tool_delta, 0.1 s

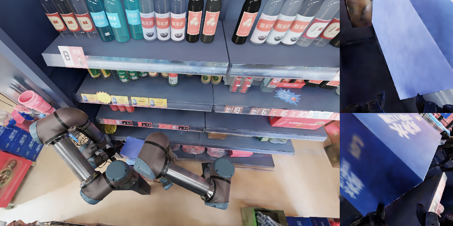R -206 1215 407, -55 1 84, -58 -72 -37, 53. L -432 1211 488, 57 38 73, -43 89 -13, 53. Camera 729, -2 83 55, 100 2 0

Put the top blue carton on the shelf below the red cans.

R487502522499497503499 L488491509501500498500
